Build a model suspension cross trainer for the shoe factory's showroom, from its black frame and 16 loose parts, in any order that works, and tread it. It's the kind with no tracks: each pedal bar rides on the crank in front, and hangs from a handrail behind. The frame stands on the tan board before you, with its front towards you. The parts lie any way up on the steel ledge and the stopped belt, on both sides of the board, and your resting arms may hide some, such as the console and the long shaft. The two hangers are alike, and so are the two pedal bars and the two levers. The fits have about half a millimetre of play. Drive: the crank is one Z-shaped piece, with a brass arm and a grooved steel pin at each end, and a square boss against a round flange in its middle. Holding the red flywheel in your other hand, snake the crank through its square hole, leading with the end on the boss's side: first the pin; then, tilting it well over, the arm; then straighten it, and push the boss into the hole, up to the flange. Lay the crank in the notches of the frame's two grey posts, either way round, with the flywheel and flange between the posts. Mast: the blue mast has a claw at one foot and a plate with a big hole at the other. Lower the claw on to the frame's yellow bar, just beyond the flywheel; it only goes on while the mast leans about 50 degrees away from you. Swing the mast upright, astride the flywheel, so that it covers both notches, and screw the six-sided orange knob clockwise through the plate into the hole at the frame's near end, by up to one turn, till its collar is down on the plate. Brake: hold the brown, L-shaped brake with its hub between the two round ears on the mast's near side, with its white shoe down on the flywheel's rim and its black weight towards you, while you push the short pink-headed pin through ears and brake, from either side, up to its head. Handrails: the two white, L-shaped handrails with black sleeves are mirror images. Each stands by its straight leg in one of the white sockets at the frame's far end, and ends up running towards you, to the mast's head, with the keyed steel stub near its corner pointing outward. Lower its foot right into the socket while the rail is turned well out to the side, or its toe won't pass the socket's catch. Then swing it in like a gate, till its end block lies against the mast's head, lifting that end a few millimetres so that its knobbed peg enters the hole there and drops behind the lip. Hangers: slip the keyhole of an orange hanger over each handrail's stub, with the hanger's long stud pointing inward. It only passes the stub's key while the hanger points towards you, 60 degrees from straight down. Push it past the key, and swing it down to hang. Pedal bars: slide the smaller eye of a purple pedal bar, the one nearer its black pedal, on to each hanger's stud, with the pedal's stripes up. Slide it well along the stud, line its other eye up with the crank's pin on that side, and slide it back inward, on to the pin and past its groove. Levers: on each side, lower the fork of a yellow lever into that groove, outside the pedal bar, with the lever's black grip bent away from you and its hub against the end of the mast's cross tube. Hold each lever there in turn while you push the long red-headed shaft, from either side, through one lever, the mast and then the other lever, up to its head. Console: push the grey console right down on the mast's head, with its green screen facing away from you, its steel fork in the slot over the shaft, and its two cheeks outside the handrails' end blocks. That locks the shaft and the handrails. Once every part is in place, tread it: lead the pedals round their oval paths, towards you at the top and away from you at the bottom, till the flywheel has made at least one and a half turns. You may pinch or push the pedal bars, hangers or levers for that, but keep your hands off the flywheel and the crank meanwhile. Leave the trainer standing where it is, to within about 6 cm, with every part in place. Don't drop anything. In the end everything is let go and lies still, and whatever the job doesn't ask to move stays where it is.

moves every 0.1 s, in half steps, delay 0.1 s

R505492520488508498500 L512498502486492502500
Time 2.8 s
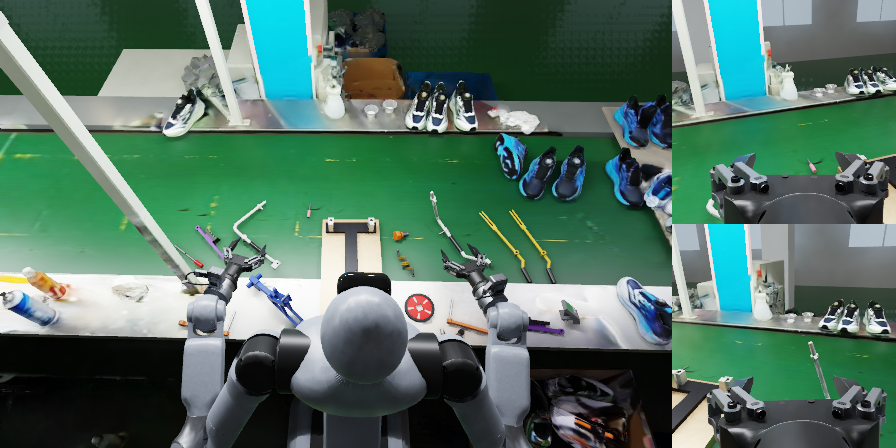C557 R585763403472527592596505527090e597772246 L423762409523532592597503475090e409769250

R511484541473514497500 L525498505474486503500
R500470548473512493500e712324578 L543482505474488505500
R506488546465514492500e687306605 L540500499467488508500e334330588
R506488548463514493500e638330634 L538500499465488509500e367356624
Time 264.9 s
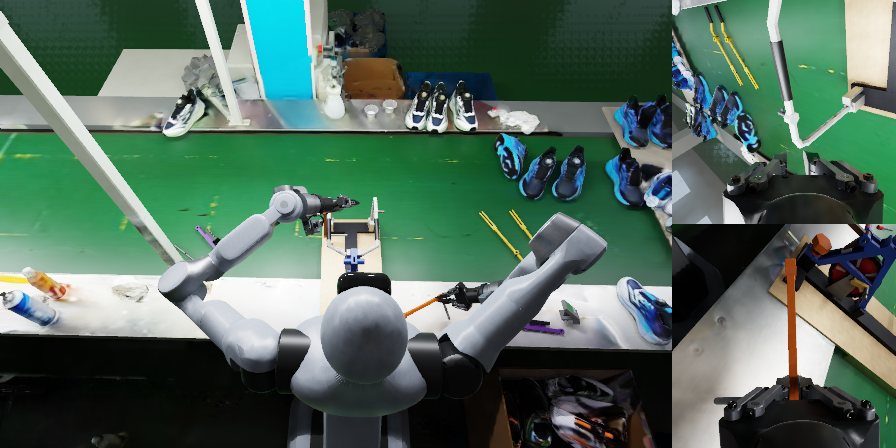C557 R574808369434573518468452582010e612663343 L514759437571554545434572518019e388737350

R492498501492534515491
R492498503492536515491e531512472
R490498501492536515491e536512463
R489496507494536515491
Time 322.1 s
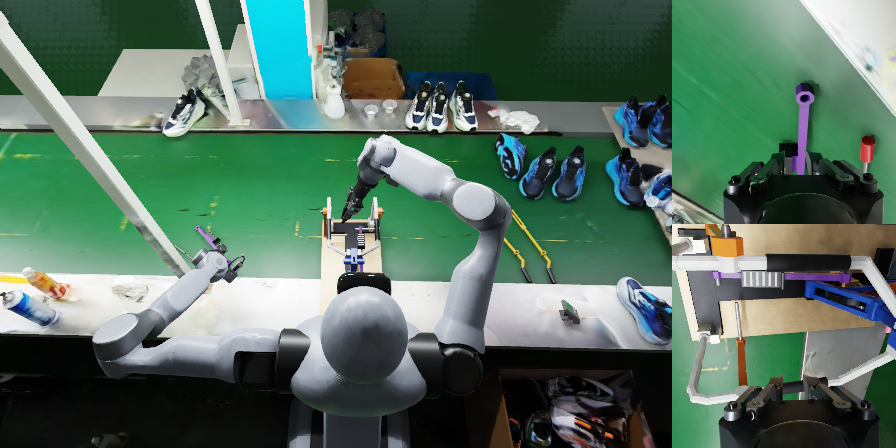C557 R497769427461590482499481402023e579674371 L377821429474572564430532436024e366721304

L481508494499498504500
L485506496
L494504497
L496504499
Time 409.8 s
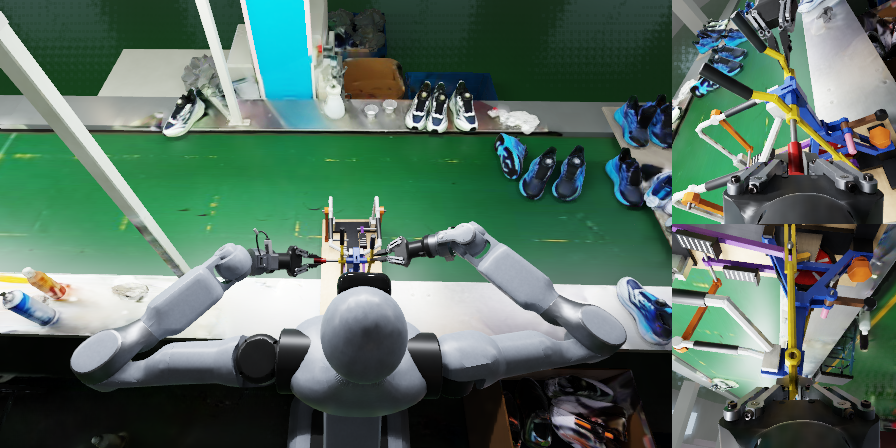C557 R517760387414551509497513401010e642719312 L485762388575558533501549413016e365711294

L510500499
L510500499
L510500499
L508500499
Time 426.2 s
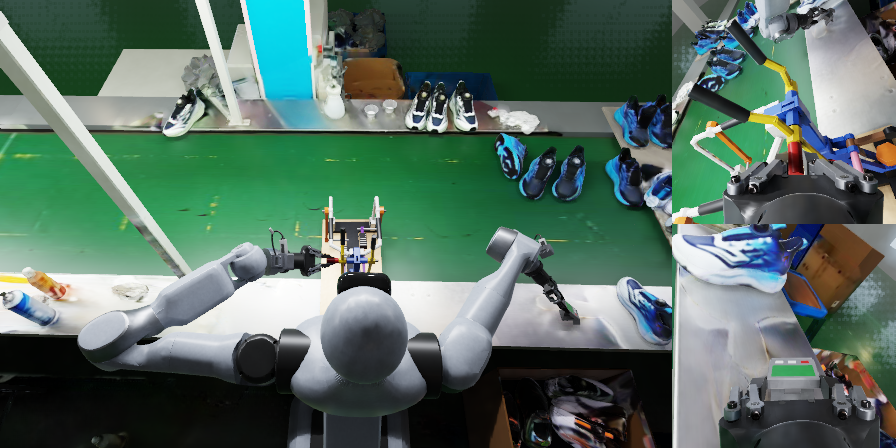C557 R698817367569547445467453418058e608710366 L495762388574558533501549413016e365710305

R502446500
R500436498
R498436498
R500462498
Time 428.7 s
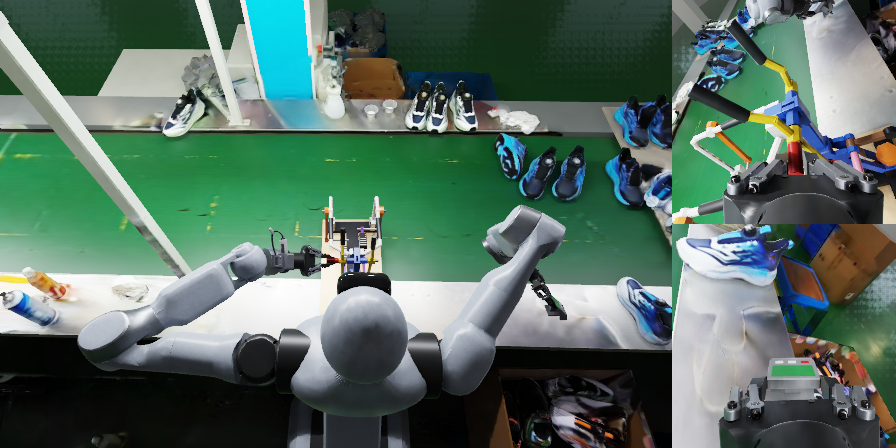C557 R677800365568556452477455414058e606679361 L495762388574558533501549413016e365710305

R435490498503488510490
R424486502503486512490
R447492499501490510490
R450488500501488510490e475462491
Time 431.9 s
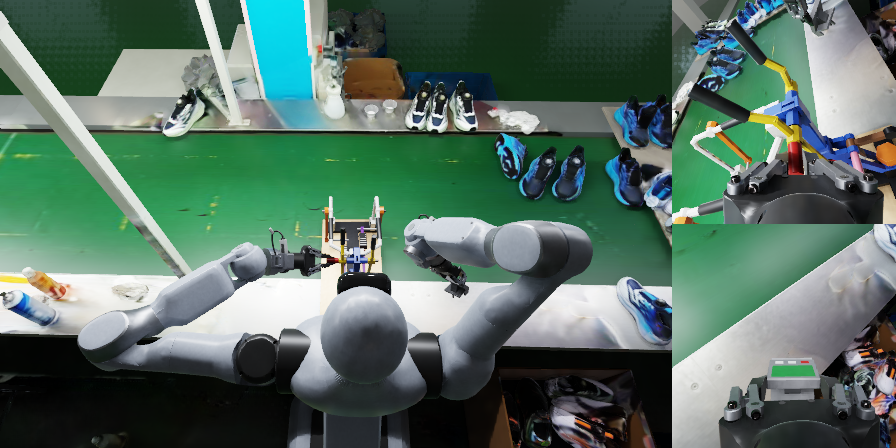C557 R585769372548588502569464437058e582632323 L495762388574558533501549413016e365710305

R439478496503480510490e526498470
R431476499505476511490
R433474498505476509490
R431474499507478511490
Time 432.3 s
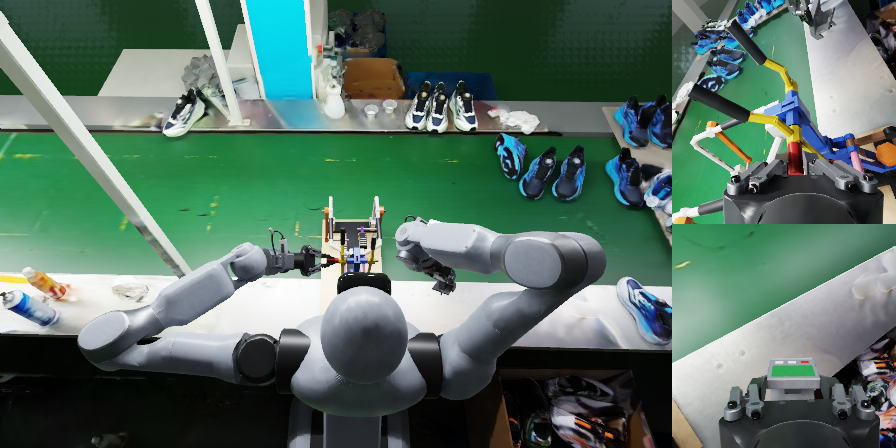C557 R575765372542590509578469445058e584631319 L495762388574558533501549413016e365710305

R429472499509478511490
R453484498505486507490
R453484498505486505490e510502487
R439478498507482509490
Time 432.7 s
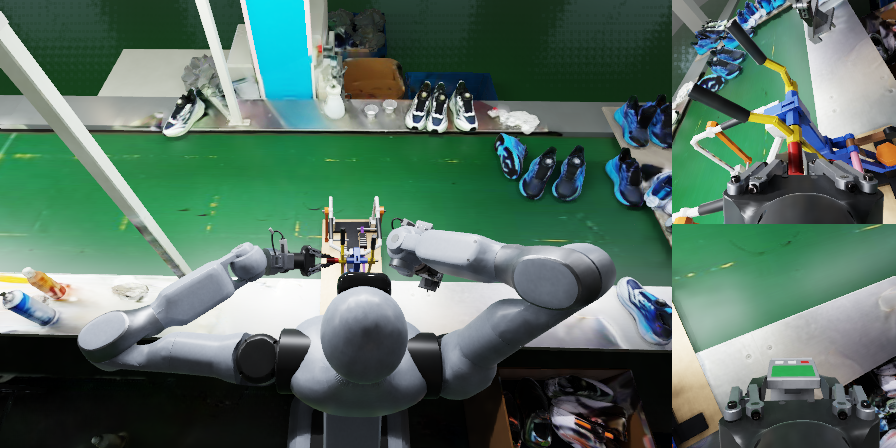C557 R562760372535592519586477455058e585630312 L495762388574558533501549413016e365710305

R429472499509480511490
R453482498505486507490
R454482500507486505490
R439476500509484507490
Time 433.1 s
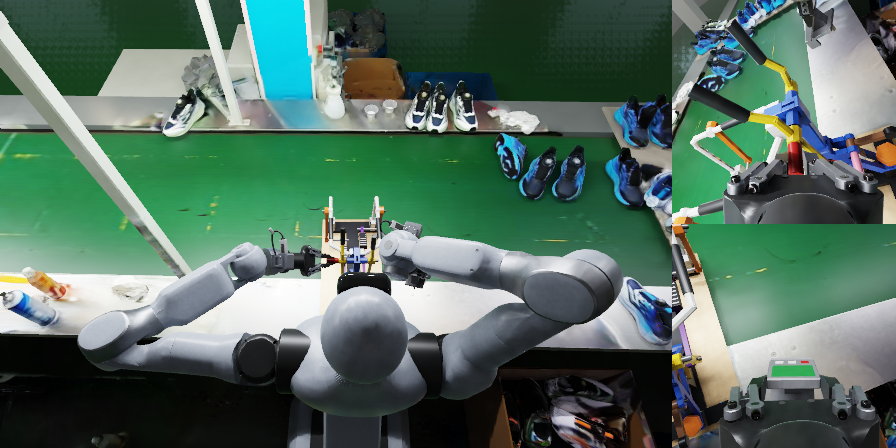C557 R550755372526592528592484465058e587630308 L495762388574558533501549413016e365710305

R429472499509482509490
R453482498505488507490e508502497
R452480500507488505490e508502499
R438474502509484507490
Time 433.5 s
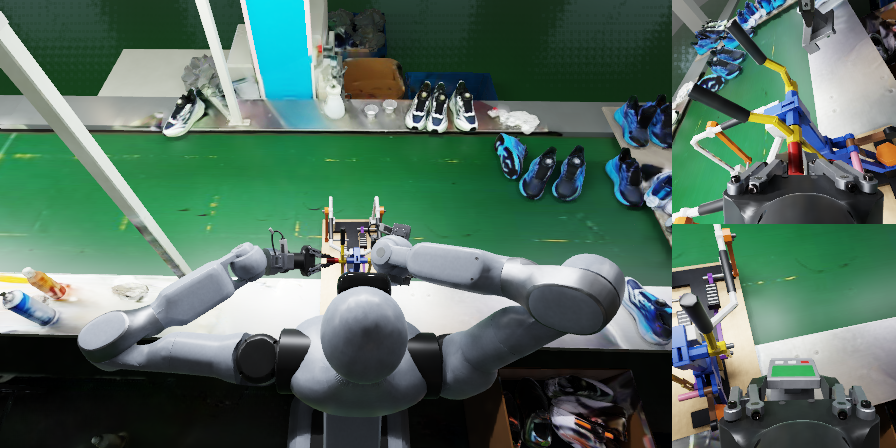C557 R538750372519592535596490474058e588630305 L495762388574558533501549413016e365710305

R428472501509482509490
R452480500507488507490
R454480500507488505490
R439476500507486507490
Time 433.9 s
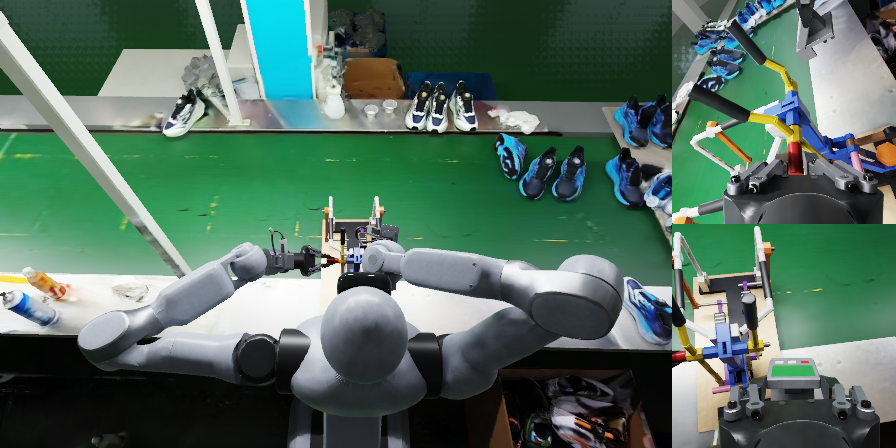C557 R528746373512590542598496482058e587630304 L495762388574558533501549413016e365710305

R427470499509484509490
R452480500507488507490e501502508
R450482506507488507490e501502520
R437484514507486507490
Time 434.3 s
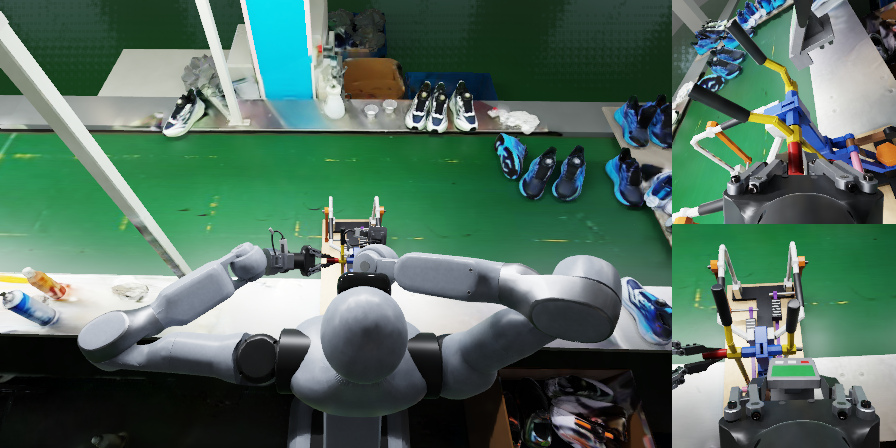C557 R517740373503588547600501491058e586629303 L495762388574558533501549413016e365710305

R437484514509486507490
R468504530504492503490
R489520544e490506550
R499524540e492506551
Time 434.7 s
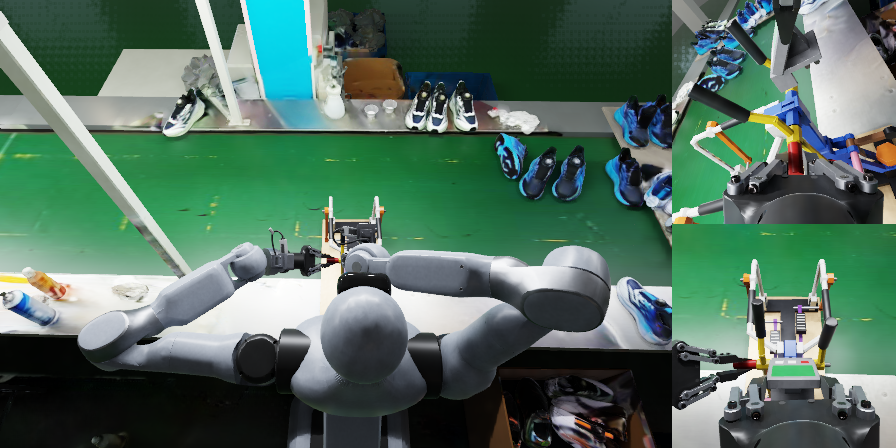C557 R507738379496585552600505500058e583629308 L495762388574558533501549413016e365710305

R496520531
R495516527
R497514523
R496512517
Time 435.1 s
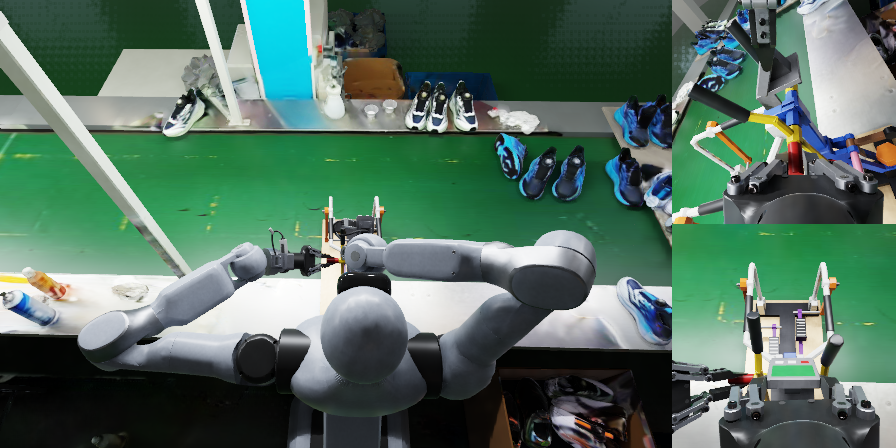C557 R507742385496586552600505500058e581630316 L495762388574558533501549413016e365710305

R498510512
R498508512
R496508513
R496508513
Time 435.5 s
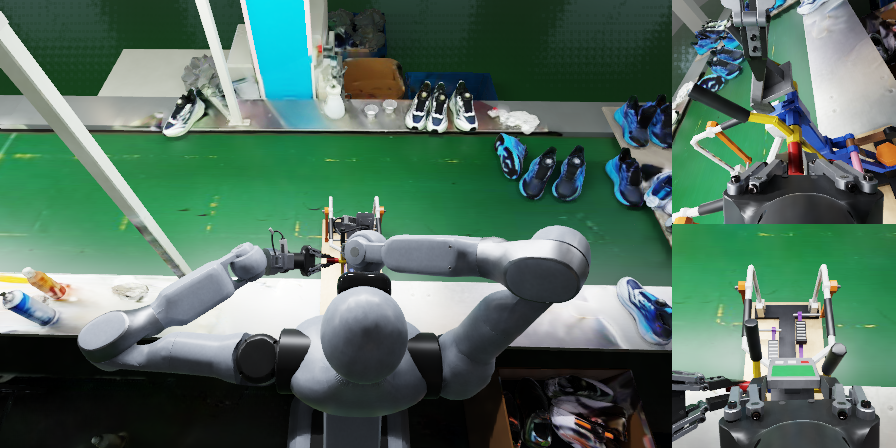C557 R507743388496586552600505500058e580630318 L495762388574558533501549413016e365710305

R498508512
R497506508
R496504502
R496504499
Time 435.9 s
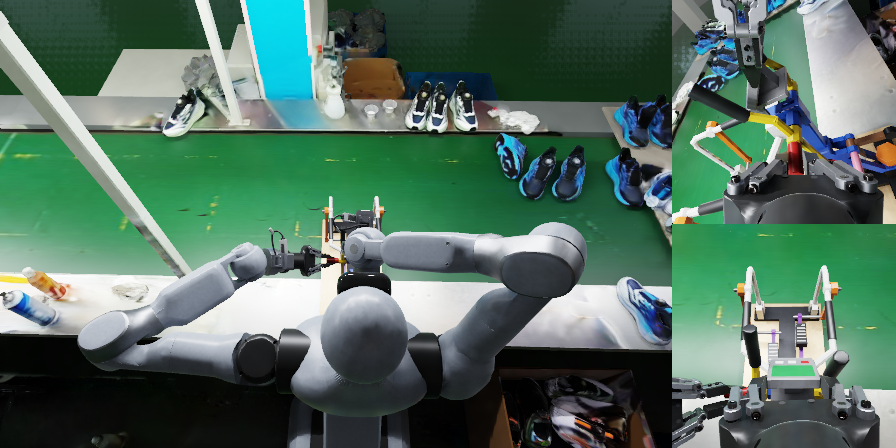C557 R507745390496586552600505499058e580630320 L495762388574558533501549413016e365710305

R496502499
R498502498
R498502498
R498502498
R498502498
R498502498
R498502498
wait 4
R498504500
R498508502
R500508502
R502508502
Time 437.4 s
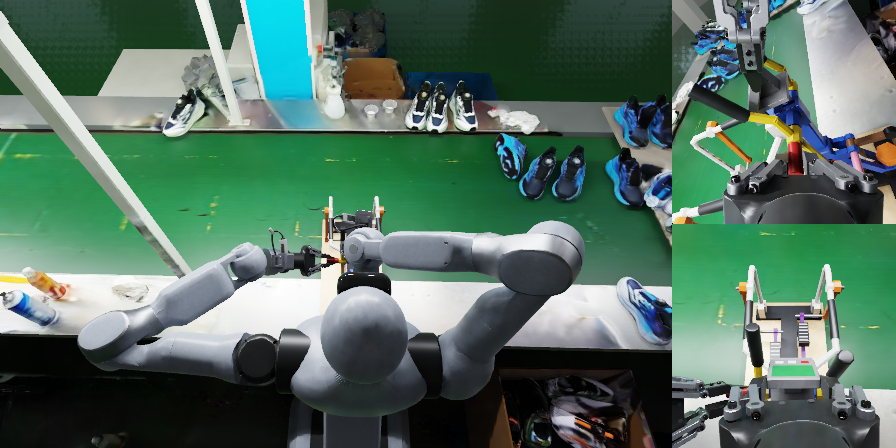C557 R506746390495586551600506500058e579630321 L495762388574558533501549413016e365710305

R502506502
R502504502
hold
hold
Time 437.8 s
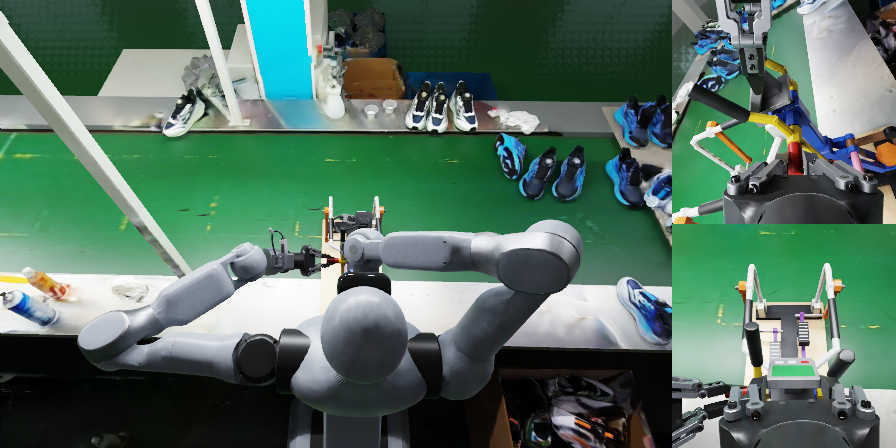C557 R506747391495586551600505500058e579631321 L495762388574558533501549413016e365710305

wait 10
R502502500
R502504500
R500504500
R500504500
R500506500
R500506500
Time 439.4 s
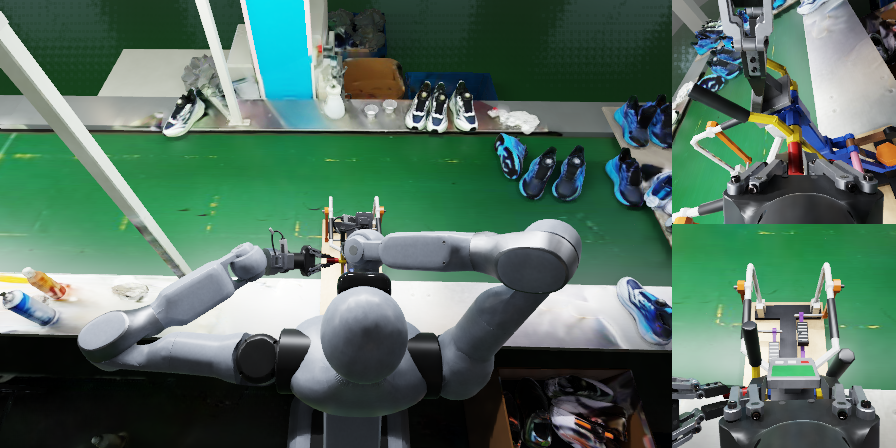C557 R506747391496586552600505500058e578631322 L495762388574558533501549413016e365710305

R500506498e489496493
R500504500e489496493
R500502500
hold
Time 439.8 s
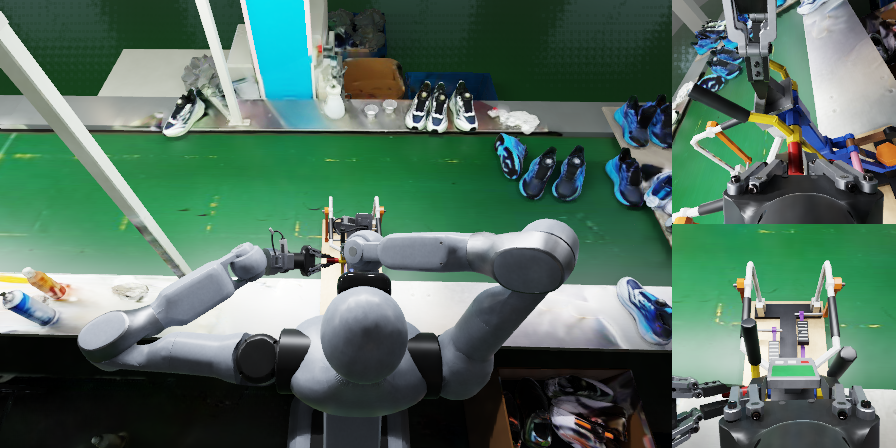C557 R506749391496586551600505500058e577630321 L495762388574558533501549413016e365710305

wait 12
R500504500
R500508500
R500510500
R500510500
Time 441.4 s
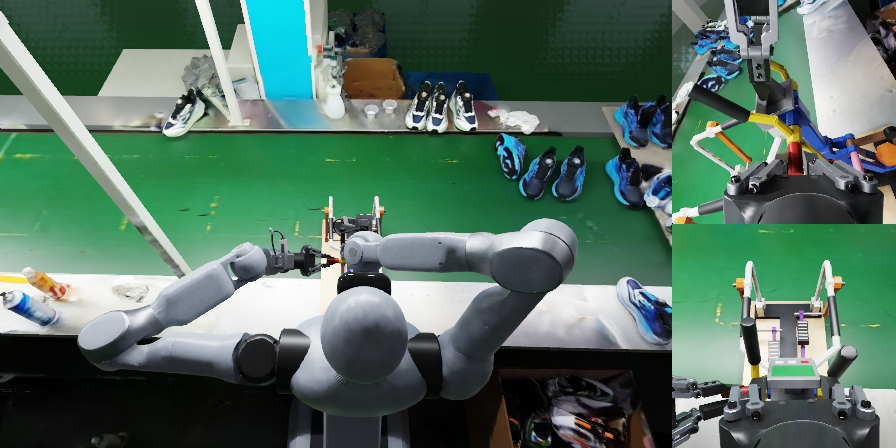C557 R506749391496586552600505500058e576630321 L495762388574558533501549413016e365710305

R500510500
R500510500
R500510500
R500510500
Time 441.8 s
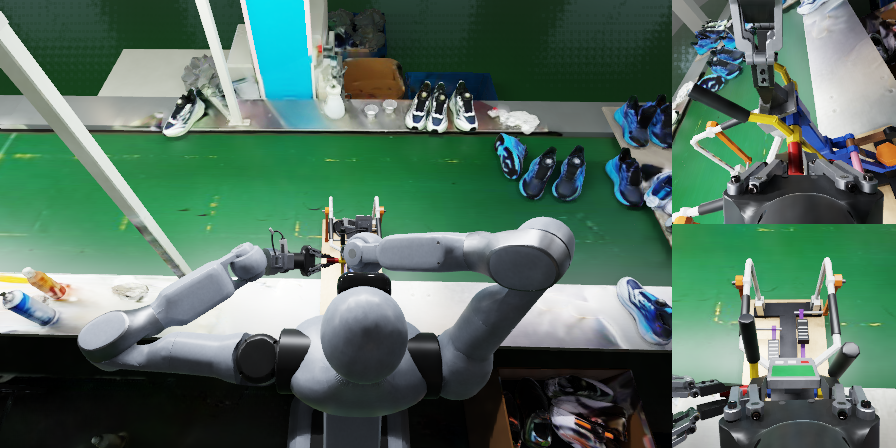C557 R506751391496586552600505499058e575630322 L495762388574558533501549413016e365710305

R500512500
R500514498
R500514498
R500512498 L504498498
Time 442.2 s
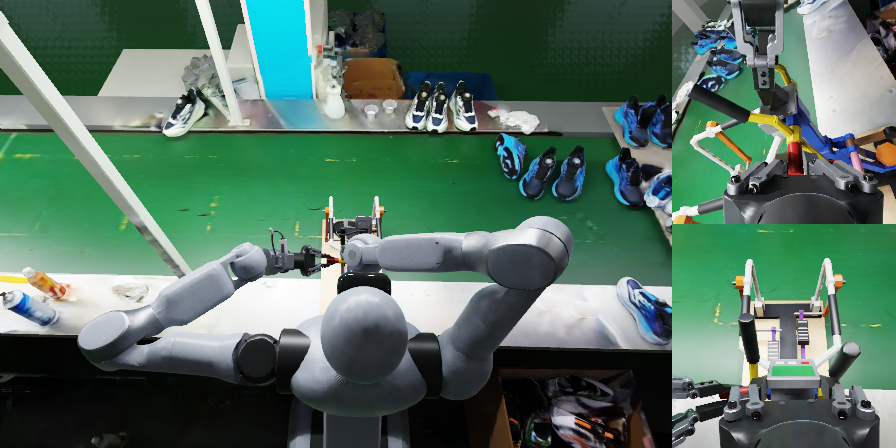C557 R506751391496585552600505499058e575630323 L495762388574558533501549413016e365710305

R500508498
R500508498
R500508498
R500508498
R500508498
R500508498
R500508498
R500508498 L504498499
R500508498 L504498499
R500508498 L504498498
R500508498 L504498498
R500510498
R500512498 L504498499
R500512498 L504498499
R500512498 L504498498
R500510498 L504498498
R500510498 L504498499
R500512498 L504498499
R500512498 L504498498
R500510498 L504498498
R500510498 L504498499
R500512498 L504498499
R500512498 L504498498
R500510498 L504498498
R500510498 L504498499
R500512498 L504498499
R500514498 L504498498
R500514498 L504498498
R500514498 L504498499
R499514496 L504498499
R499514496 L504498498
R500514498 L504498498
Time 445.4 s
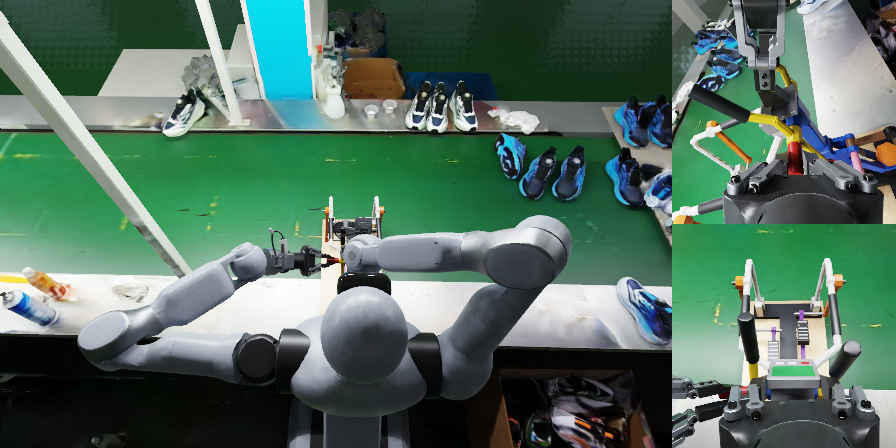C557 R506752391496585553600505499058e575630323 L495762388574558533501549413016e365710305

R500514498 L504498499
R499514496 L504498499
R499514496 L504498498
R499514496 L504498498
R499514496 L504498499
R499514496 L504498499
R499514496 L504498498
R499514496 L504498498
R499514496 L504498499
R499516496 L504498499
R499518496 L504498498
R499518496 L504498498
R499518496 L504498499
R499518496 L504498499
R499516496 L504498498
R499516496 L504498498
R499516496 L504498499
R499516496 L504498499
R499516496 L504498498
R499516496 L504498498
R499516496 L504498499
R499516496 L504498499
R499516496 L504498498
R499516496 L504498498
R499518496 L504498499
R499520496 L504498499
R499520496 L504498498
R499520496 L504498498
R499520496 L504498499
R499520496 L504498499
R499520496 L504498498
R499520496 L504498498
R499518496 L504498499
R499518496 L504498499
R501518496 L504498498
R501518496 L504498498
R499518496 L504498499
R499518496 L504498499
R501518496 L504498498
R501520494 L504498498
R501520492 L504498499
R501520492 L504498499
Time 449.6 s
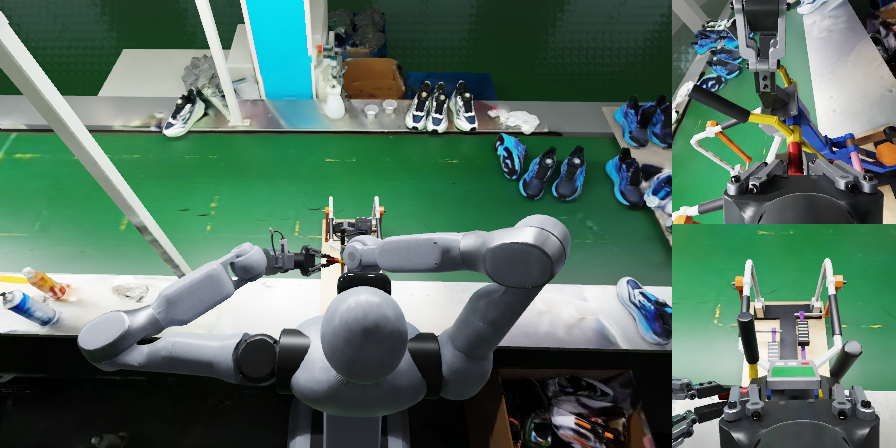C557 R506752391496585553600506499058e574630324 L495762388574558533501549413016e365710305

R501520490 L504498498
R501520490 L504498498
R501520492 L504498499
R501520492 L504498499
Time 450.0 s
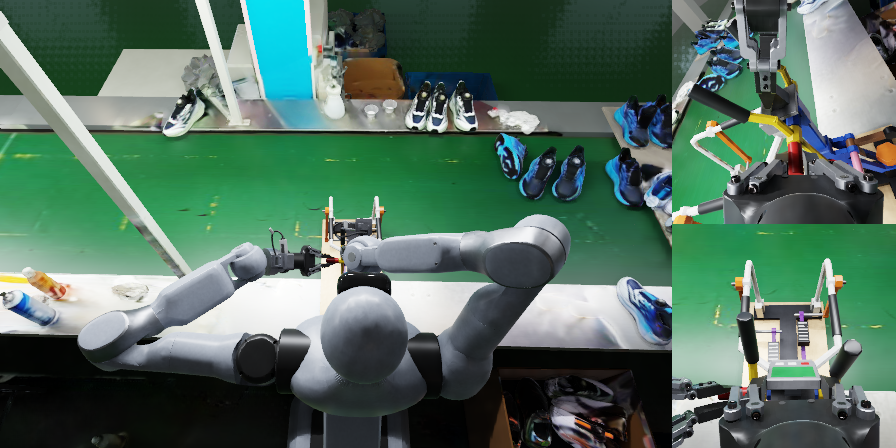C557 R506753391496584553600506499058e574630324 L495762388574558533501549413016e365710305

R501520490 L504498498
R501520490 L504498498
R501520492 L504498499
R501520492 L504498499
R501520492 L504498498
R501520492 L504498498
R501520492 L504498499
R501520492 L504498499
R501520492 L504498498
R501520492 L504498498
R501520490 L504498499
R501520490 L504498499
R500520488 L504498498
R500520488 L504498498
R500520488 L504498499
R500520488 L504498499
R500520488 L504498498
R500520488 L504498498
R500520488 L504498499
R500520488 L504498499
R500520488 L504498498
R500518488 L504498498
R500518488 L504498499
R500520488 L504498499
R500520488 L504498498
R500518488 L504498498
R500518488 L504498499
R501514490 L504498499
R499510494498500500490 L504498498
R499508496 L504498498
R500504498 L504498499
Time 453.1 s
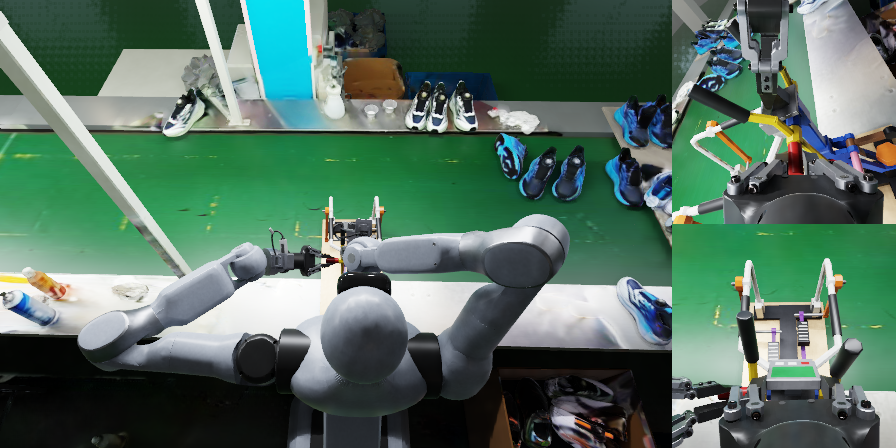C557 R506753391496584554600506499058e574630324 L495762388574558533501549413016e365710305

R500504498 L504498499
R499504496 L504498498
R499504496 L504498498
R499504496 L504498499
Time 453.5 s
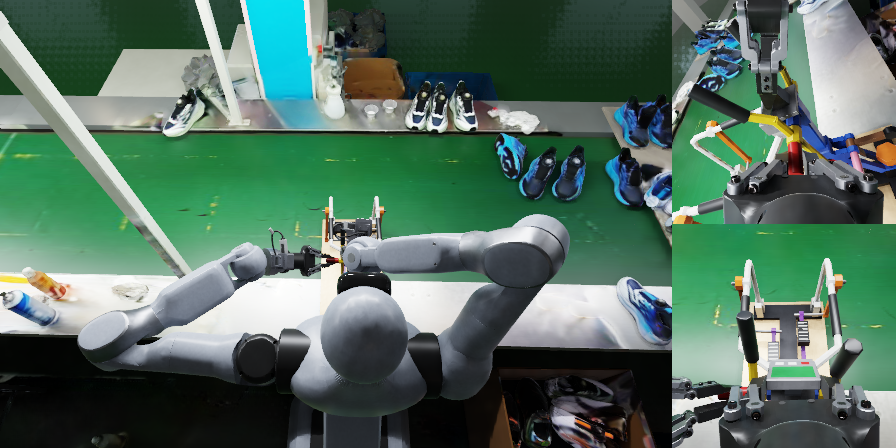C557 R506753391496584553600506499058e574630324 L495762388574558533501549413016e365710305

R499504496 L504498499
R500504498 L504498498
R499504496 L504498498
R499504496 L504498499
R500504498 L504498499
R499504496 L504498498
R499504496 L504498498
R500504498 L504498499
R499504496 L504498499
R499504496500500500514 L504498498500500500515
R500504498500500500507 L504498498500500500515
R500504498 L502498500500502500512
L495500507
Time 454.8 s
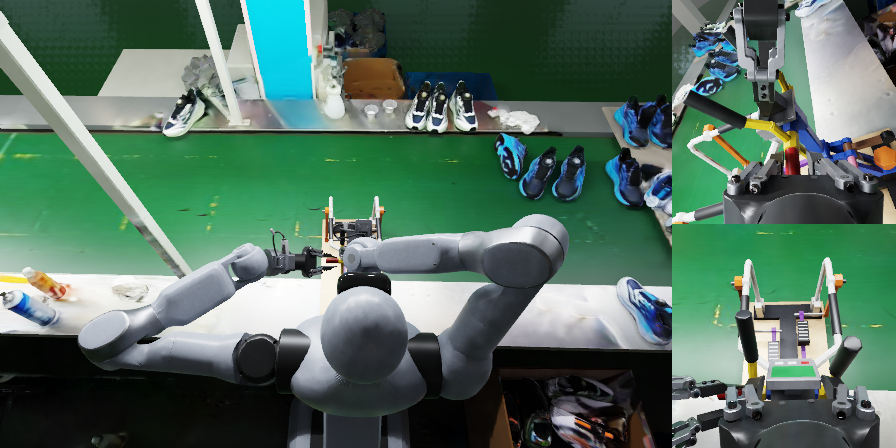C557 R506753391496584554600506499065e573630324 L496762387575558532500548412027e365710305

L493500509
L493500509
L493500509
R499492492 L485494506
R500482486 L476488501
R499458476 L459474495
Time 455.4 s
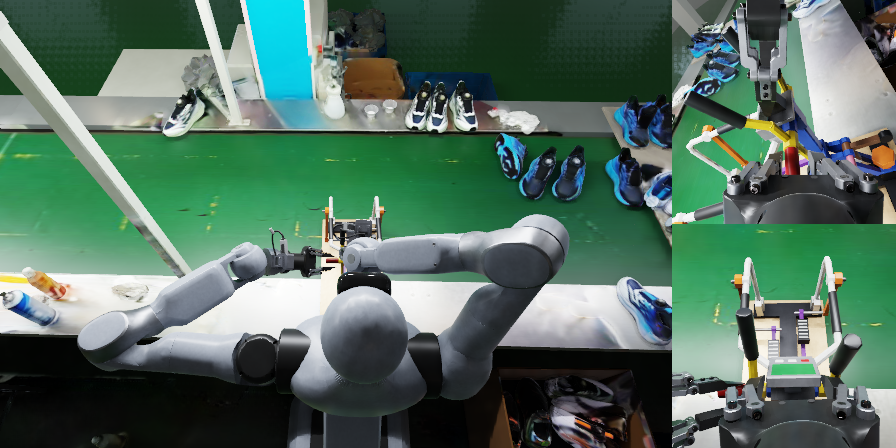C557 R506753390496585553600506499065e574630324 L496762387575558531500548412029e365710305

R500444468 L450462488
R498460482 L467474496
R498486496 L488490503
hold
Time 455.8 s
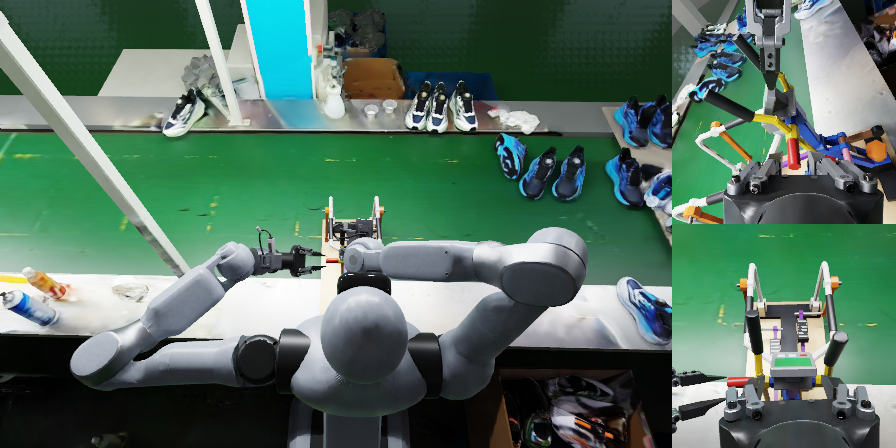C557 R506745386496584553600506499065e578629316 L488756385575558532500548412029e365711294

L496500502
L496500502
L496500502
L496500502
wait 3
R503494490493506507500 L473512509490500497500
R507486479488512516500 L448526517479500493500
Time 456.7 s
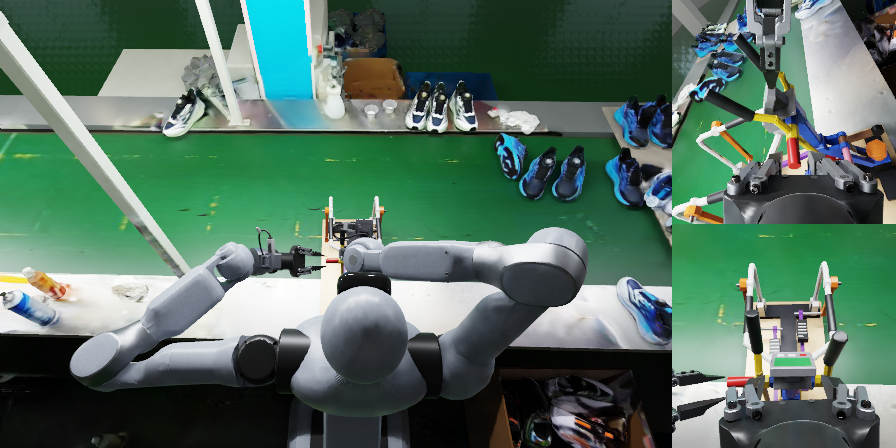C557 R506745385496585552600506498065e579629316 L488757384575558531500547412029e365711294

R504482483490512517500 L443530525479496493500
R508486485488512516500 L465546529479498495489
R512488480486514516500 L486560532477500493489
R510486485488514518500 L490564532477500493492
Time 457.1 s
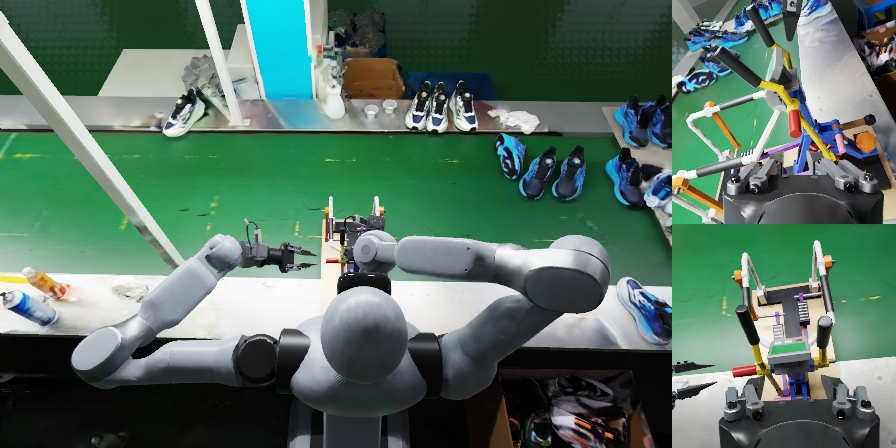C557 R508742380490589545598517488065e589632314 L480763389579558522502534406024e365711297

R511488489488512516500 L498564533479500495500
R514490486486512516500 L510566533479500495500
R515490488488512518500 L516566534481500494500
R517490490488514518500 L518564534481498496500
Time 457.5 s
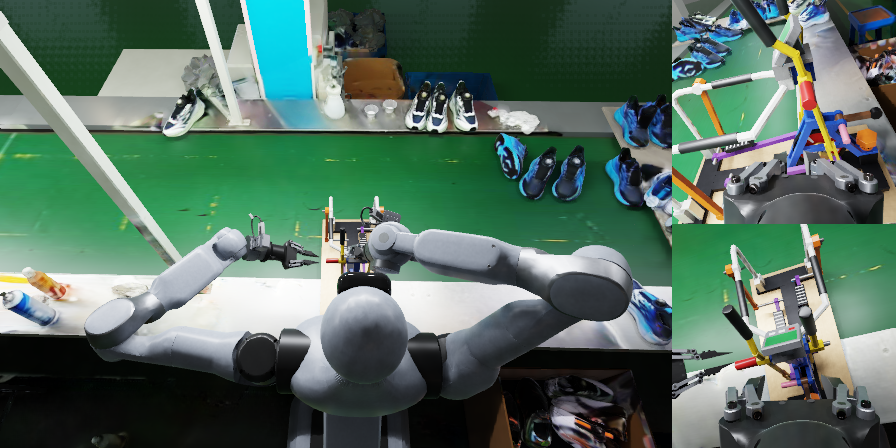C557 R510740377482591537594527478065e599637312 L482775395582556513502521402019e367710313

R521494487486514516500 L521564536483498496500
R519492490486512516500 L523562535485500496500
R521494491486514516500 L525562535483500496500
R524494495488514518500 L527560537483500496500
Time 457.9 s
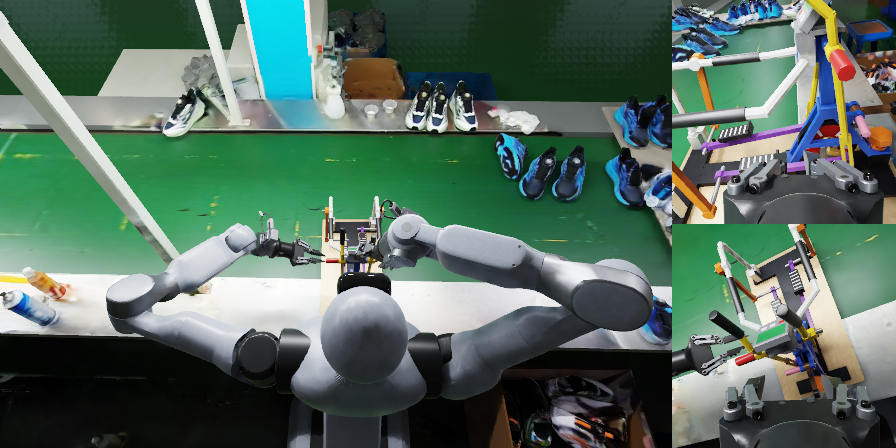C557 R514738374475592530587535466065e610643309 L487787402584554507502509400019e371711329

R524494497488514518500e555548491 L527560537484500498500e541506582
R530496494484514518500e561558490 L534558530488500500500e542504577
R534498496482516520500 L543554523492500499500
R526498501488514516500 L534536514
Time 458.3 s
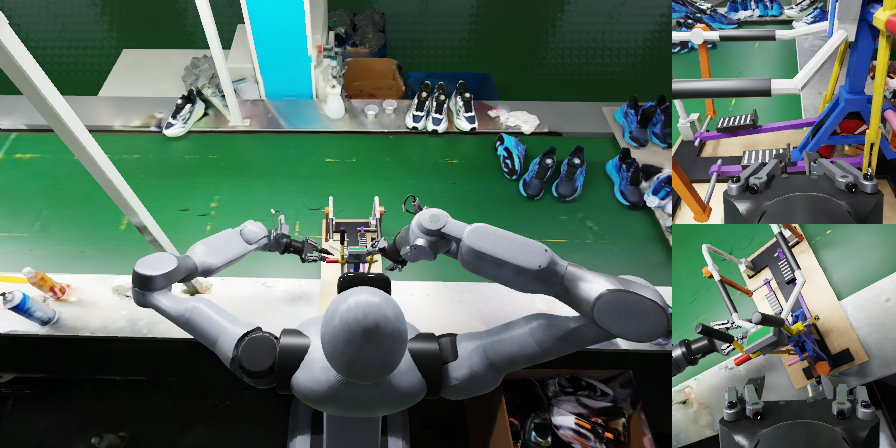C557 R519737373467591525580541456065e620652307 L493796408585553502502500400019e378712343

R533498502486514518500 L513522504
R545498504483518522500 L501508504e510486513
R554500511479520527500 L500504502e508482513
R556502513479520527500 L498504500
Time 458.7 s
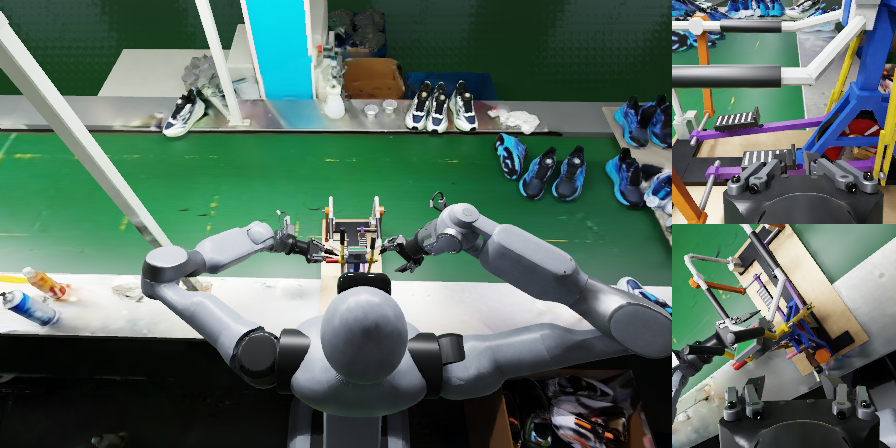C557 R527737373457588519568546443065e631665303 L498801410586552501502498400019e382713349

R563504518479522525500
R567506522481520525500e542614479
R543504519490512515500e525576489
R541508521490512513500
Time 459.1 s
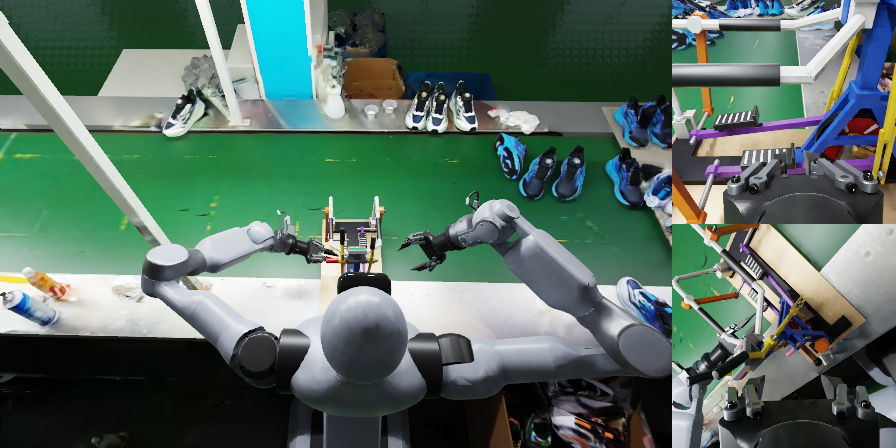C557 R539738375444582513551547428065e641687298 L497801410585552501502498400019e382712349

R558512525486514516500 Le505488507
R558512529486516518500 Le507486509
R556514529488514516500
R561516533490512513500
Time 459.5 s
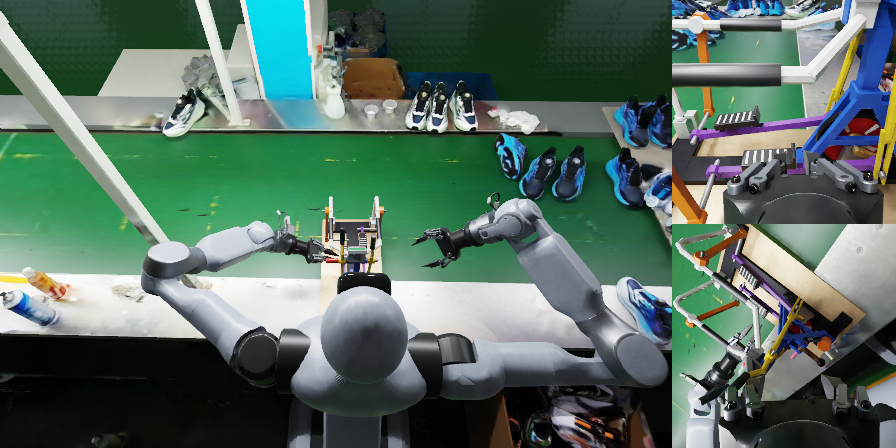C557 R549740379436576512539545420065e643700295 L498801410585552501502498400019e383710350

R561518535490512513500
R541512523493508509500
R533510518495506505500
R531510518495504505500
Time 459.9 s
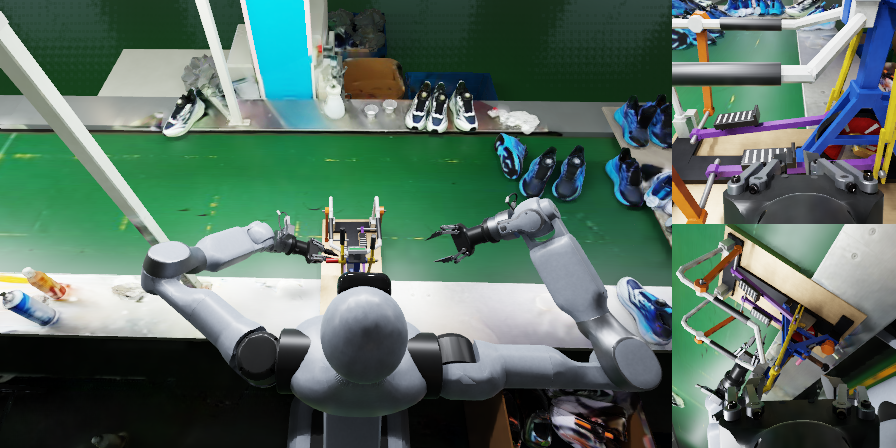C557 R560742385431571512530543415065e644706294 L497801410585552501502498400019e383710351

R531512518495504505500
R526512515496504502500
R520510512
R515508510496502501500
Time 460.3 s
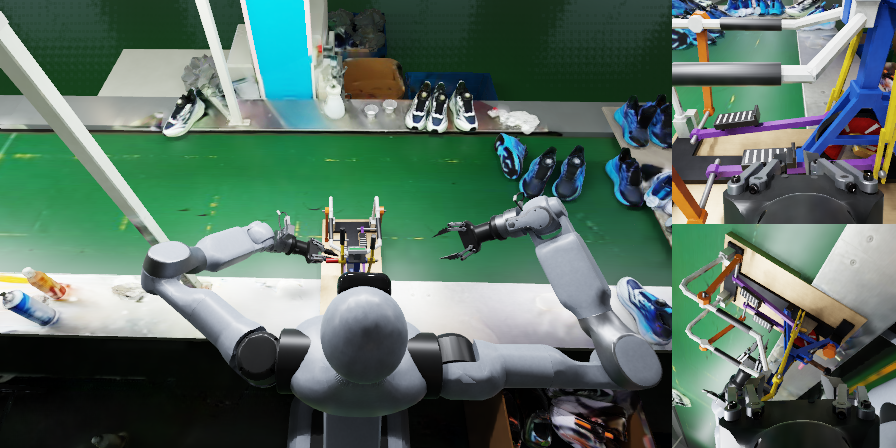C557 R565743388429570511528542414065e644706294 L497801410585552501502498400019e383710351

R515508508
R515508508496502502500
R513508508
R515508508 Le505492505
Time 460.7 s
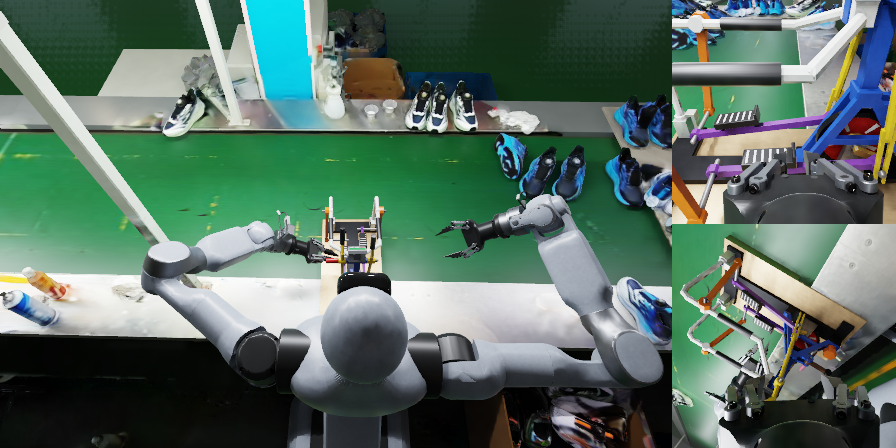C557 R568744390428569511526541413065e644704295 L497801410585552501502498400019e383710351

R509506505e500506500 Le505492505
R504506501
R502504502
R502504502
